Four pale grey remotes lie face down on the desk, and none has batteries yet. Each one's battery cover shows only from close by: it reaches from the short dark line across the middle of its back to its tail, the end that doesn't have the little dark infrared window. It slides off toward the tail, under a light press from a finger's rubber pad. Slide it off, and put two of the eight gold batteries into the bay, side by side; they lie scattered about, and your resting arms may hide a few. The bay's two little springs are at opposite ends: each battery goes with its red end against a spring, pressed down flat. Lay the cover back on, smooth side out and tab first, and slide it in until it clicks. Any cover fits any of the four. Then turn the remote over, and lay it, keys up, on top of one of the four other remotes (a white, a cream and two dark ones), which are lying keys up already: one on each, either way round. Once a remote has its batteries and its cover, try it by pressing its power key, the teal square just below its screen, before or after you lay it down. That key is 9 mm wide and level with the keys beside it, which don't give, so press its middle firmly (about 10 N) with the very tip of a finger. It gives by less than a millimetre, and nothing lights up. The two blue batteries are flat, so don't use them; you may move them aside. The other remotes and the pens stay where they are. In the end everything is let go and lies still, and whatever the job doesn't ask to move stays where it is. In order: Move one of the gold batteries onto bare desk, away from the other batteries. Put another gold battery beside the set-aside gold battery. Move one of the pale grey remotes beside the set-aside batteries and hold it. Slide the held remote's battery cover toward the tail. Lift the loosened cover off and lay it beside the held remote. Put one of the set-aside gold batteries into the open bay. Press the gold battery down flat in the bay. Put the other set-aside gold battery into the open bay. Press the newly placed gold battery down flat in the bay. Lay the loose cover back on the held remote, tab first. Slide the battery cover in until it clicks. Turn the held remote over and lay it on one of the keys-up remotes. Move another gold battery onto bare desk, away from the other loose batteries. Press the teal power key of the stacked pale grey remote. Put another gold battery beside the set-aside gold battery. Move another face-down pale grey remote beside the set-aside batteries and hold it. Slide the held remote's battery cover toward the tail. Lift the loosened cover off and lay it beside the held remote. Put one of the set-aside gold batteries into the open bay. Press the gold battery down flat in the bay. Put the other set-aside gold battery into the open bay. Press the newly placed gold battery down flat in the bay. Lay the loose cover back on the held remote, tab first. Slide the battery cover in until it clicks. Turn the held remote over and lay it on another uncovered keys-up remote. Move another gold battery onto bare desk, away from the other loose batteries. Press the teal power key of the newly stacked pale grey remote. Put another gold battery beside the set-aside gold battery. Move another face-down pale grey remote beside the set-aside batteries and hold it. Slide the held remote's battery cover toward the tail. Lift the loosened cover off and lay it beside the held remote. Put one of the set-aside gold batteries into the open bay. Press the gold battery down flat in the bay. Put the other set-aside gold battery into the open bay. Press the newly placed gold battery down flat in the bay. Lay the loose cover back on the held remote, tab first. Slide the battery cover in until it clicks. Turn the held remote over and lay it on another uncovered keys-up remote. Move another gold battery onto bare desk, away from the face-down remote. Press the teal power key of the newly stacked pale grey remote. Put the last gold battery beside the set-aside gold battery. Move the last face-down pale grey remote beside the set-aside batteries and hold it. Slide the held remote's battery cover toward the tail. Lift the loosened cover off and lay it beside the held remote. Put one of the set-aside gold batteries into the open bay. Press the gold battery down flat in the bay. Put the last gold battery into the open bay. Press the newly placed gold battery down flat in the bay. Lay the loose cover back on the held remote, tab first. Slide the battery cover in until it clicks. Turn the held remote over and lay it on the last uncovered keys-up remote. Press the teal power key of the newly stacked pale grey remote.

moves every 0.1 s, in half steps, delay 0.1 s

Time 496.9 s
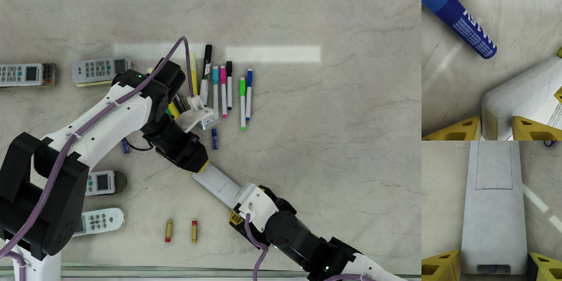C579 R514710262442567547563500577044 L493708279553572456558431457021

L455562510505508513500
L450562515508508514500
L445562518509508518500
L440562524511506520500
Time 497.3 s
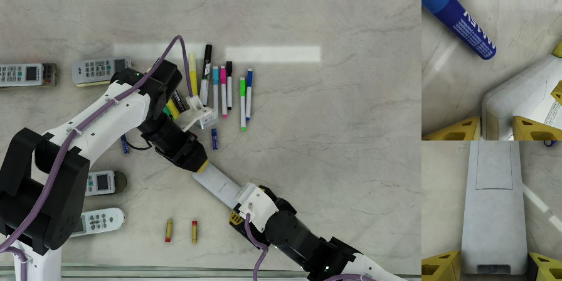C579 R514710262442567547563500577044 L493708279556569454554427458022

L438562524510506522500
L438562524510504522500
L440564522510504524500
L441564519512504524500
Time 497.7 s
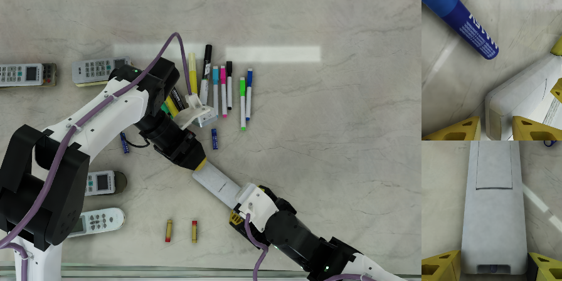C579 R514710262442567547563500577044 L493708280557567453552426458021

L443564519513504526500
L444564517513504526500
L444564517513504526500
L444564517511504526500
L444564517511504526500
L444564517513504526500
L440568522513504526500
L434572525513504526500
L434570523513504526500
L434570523513506526500
L437572520513506526500
